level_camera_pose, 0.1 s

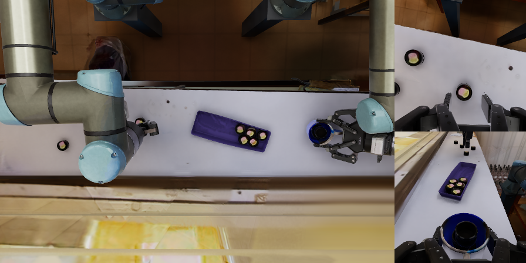R 323 795 -172, -80 60 -2, -3 0 100, 63. L -174 795 -158, 1 100 0, 98 -1 18, 48. Camera 848, -1 98 -21, 100 1 0
R581699207420560498497500600063 L457699211501600500598499518048

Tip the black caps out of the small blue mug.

R582698206433575499498500600023 L457699210500600501598499518048
